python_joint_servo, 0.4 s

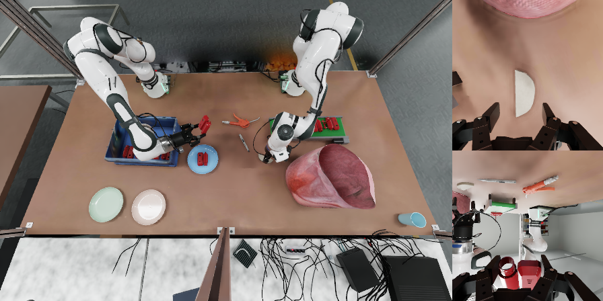R joints -7 33 24 -110 67 97 38, 446 -123 232, -48 86 -14, -87 -49 -4, 66. L joints -28 28 2 -113 -3 140 -89, 549 263 72, -1 0 -100, 91 -42 -1, 68. Camera 869 24 1056, -34 -1 -94, 0 100 -2
right.servo_j([-0.114, 0.584, 0.428, -1.922, 1.164, 1.696, 0.663])
right.gripper.move(0.066)
left.servo_j([-0.492, 0.485, 0.036, -1.966, -0.055, 2.443, -1.547])
left.gripper.move(0.068)

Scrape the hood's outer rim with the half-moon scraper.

right.servo_j([-0.114, 0.588, 0.429, -1.917, 1.164, 1.696, 0.663])
right.gripper.move(0.026)
left.servo_j([-0.490, 0.593, 0.029, -1.944, -0.059, 2.538, -1.545])
